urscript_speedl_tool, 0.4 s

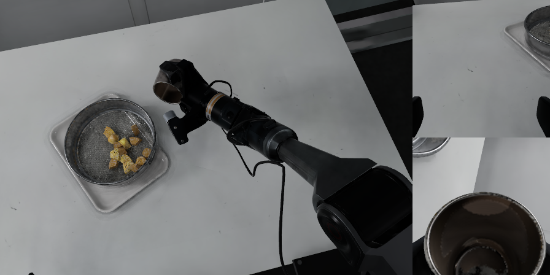R -69 618 380, -67 33 66, -23 -94 25, 74. L -351 636 -23, -26 43 87, 97 8 25, 100. Camera 765, 0 93 38, 100 0 0

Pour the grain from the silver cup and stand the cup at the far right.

speedl(in_tool([-0.148, -0.027, -0.046, -0.04, -0.35, 1.33]), a=5) # right
rq_move(170) # right
speedl(in_tool([0.000, 0.000, 0.000, 0.00, 0.00, 0.00]), a=5) # left
rq_move(0) # left
